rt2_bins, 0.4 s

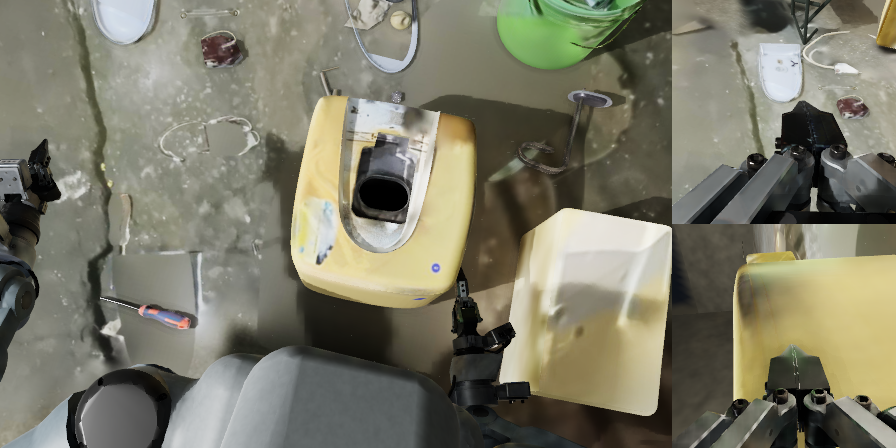R 314 -165 281, 95 28 -17, -16 -6 -99, 0. L 337 568 433, 88 24 -42, 26 -97 0, 0. Camera 104 17 1443, 20 5 -98, 23 -97 0

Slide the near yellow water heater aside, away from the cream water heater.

0 129 132 140 133 123 129 255 128 128 128 128 128 128 255
